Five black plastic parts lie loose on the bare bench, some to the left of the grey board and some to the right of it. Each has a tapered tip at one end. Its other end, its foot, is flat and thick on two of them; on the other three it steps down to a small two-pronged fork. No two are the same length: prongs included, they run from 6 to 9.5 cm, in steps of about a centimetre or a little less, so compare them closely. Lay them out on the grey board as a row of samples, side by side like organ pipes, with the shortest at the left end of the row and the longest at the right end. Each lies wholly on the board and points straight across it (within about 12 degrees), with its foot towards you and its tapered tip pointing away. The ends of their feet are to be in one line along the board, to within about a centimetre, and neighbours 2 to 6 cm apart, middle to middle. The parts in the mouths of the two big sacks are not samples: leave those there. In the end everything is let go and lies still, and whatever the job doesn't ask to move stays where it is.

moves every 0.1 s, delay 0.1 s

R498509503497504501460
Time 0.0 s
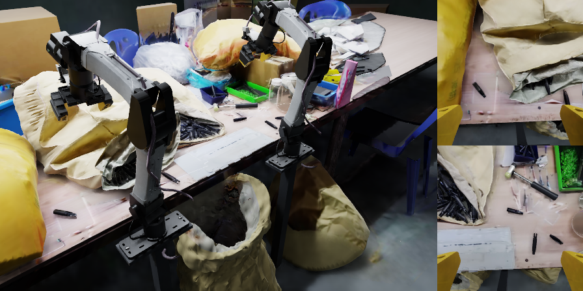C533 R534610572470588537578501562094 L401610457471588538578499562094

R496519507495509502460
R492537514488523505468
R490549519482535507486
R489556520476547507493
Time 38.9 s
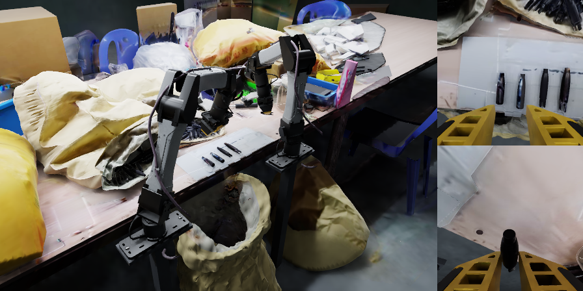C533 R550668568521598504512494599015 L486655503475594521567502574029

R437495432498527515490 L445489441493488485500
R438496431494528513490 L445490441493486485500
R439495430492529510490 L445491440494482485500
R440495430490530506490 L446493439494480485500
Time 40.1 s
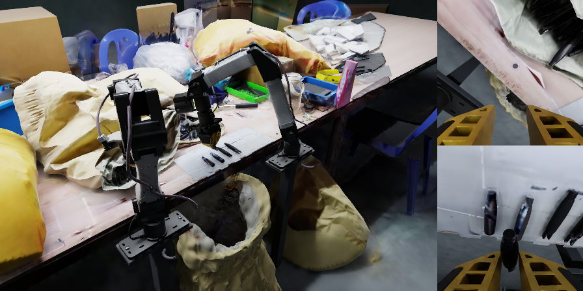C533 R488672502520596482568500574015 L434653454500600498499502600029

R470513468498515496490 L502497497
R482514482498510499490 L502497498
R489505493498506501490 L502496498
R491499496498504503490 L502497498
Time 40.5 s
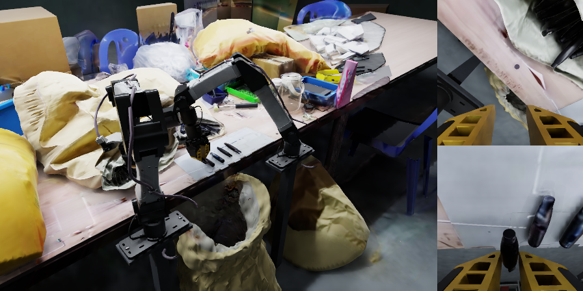C533 R483678495523595480575495566015 L434653454500600499499501600029

R493496497497503502490 L501497498
R494496497497502502490
R494496497497502502490
R494496497497501502490
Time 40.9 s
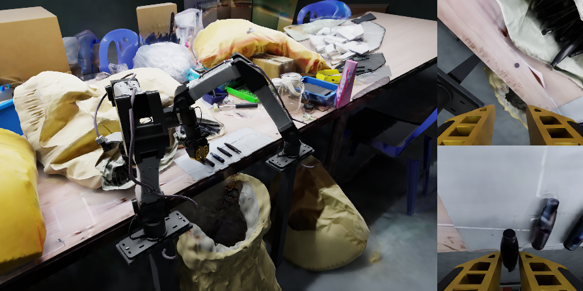C533 R482678495523595479576496565015 L435652453501600500499500600029

R494496498498501502490
R495496499
R495497500
R496498500
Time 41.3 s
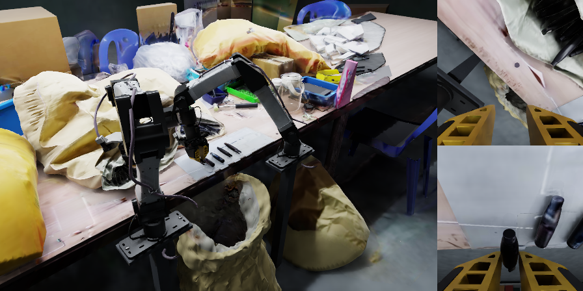C533 R482678494522595477576497564015 L435652453501600500499500600029

R497498500
hold
hold
hold
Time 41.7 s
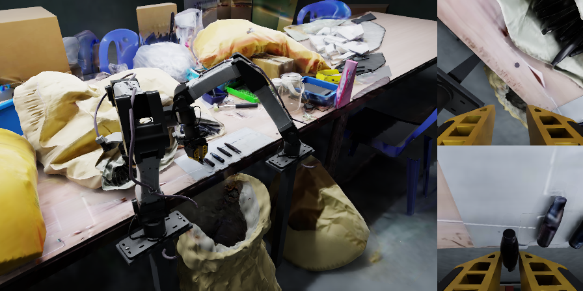C533 R481677494521595477577498564015 L435652453501600500499500600029

R502508499
R503515498
R507522499
R514528499500500495490
R514523500500500494490
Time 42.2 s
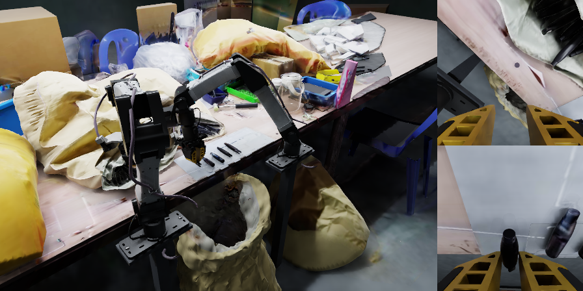C533 R478681494516596477577502564015 L435652453501600500499500600029

R514515500500500494490
R512509500501500496490
R512507500501500496490
R512507500501499496490
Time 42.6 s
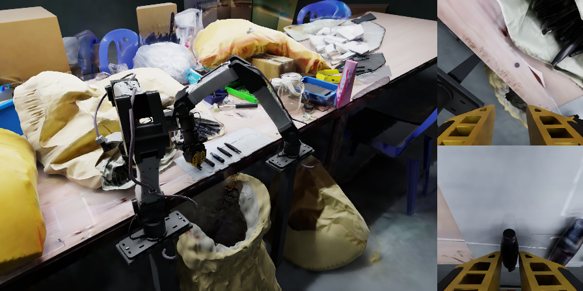C533 R479683494518596477577501564015 L435652453501600500499500600029

R512506500500499496490
R509504500500499497490
R506502499
R503501499
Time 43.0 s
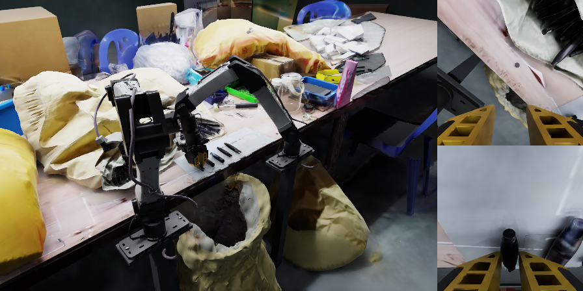C533 R481685494520595477577499564015 L435652453501600500499500600029

R503501499
R503501499
R503501500
R502501500500500499516
R502501500500500499516
R500494499500499502512
R496486499500500504500
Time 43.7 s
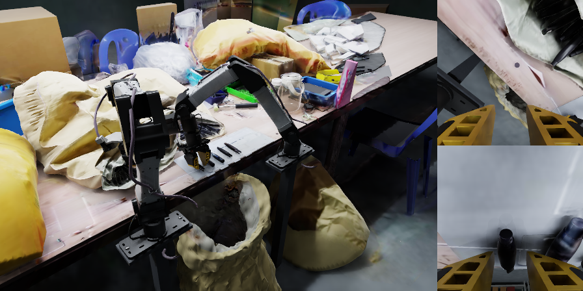C533 R482685494522595477577498564029 L435652453501600500499500600029

R495469499499500509500
R492452499498500514500
R505433502505500516500
R520424506513500515500
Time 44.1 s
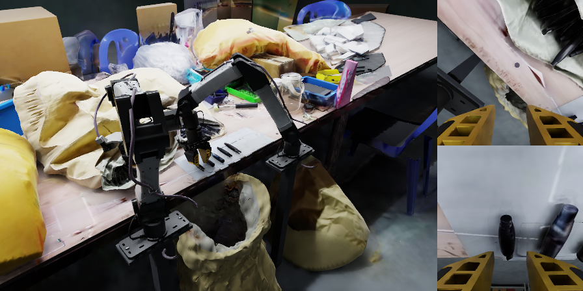C533 R482677493514596476577504564029 L435652453501600500499500600029

R531433509519500512500
R531446513521502512500
R524465516518504509500
R518475516514504506500
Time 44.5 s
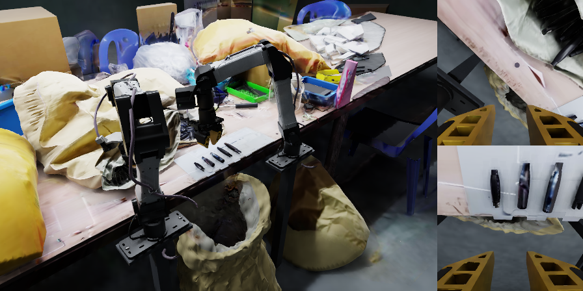C533 R493658493505600492575502567029 L435652453501600500499500600029

R508484513509504505500
R503489509506503504500
R500490507504502503500
R500490505503502503500
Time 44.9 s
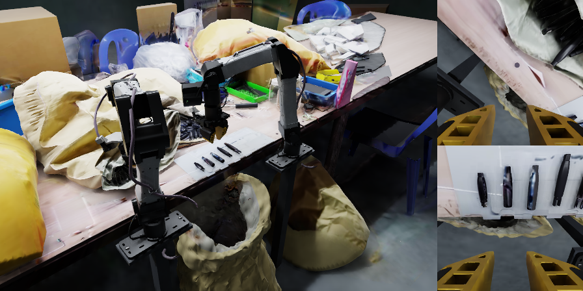C533 R495657495504600498576498565029 L435652453501600500499500600029

R499490505502501503500
R499490504502501504500
R499490503502501504500
R499492503501501503500
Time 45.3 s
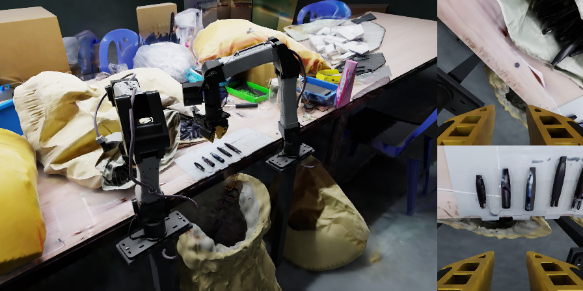C533 R495655496502600499577499564029 L435652453501600500499500600029

R499496501
R498498500
R498499500
R498499500
R498499500
R498499500
R498499500
R498499500
R498499500
hold
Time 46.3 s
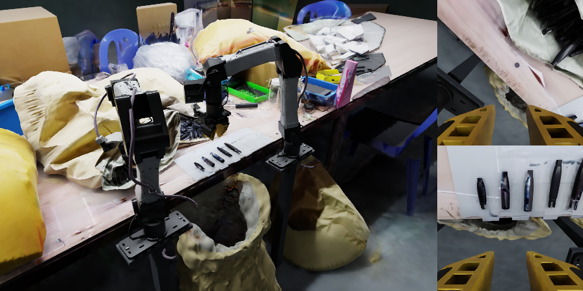C533 R495654497501600500577499564029 L435652453501600500499500600029

hold
hold
hold
hold
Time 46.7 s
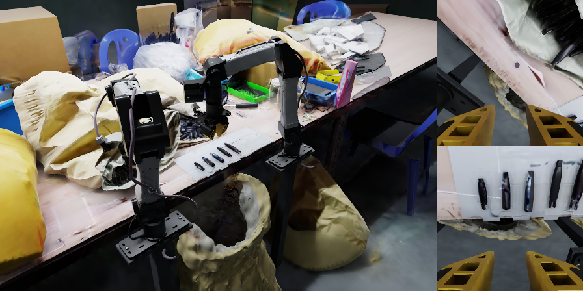C533 R495654497501600500577499564029 L435652453501600500499500600029

hold
hold
hold
hold
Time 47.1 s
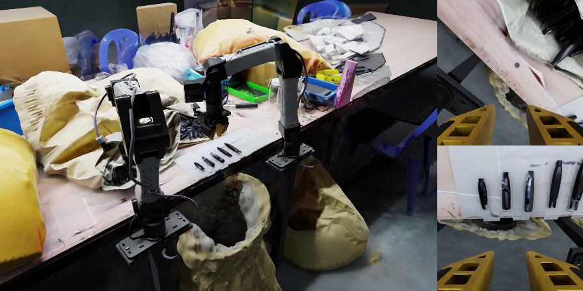C533 R495654497501600500577499564029 L435652453501600500499500600029

hold
hold
hold
hold
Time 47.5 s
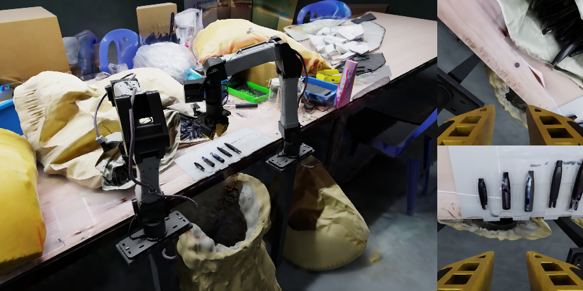C533 R495654497501600500577499564029 L435652453501600500499500600029

done
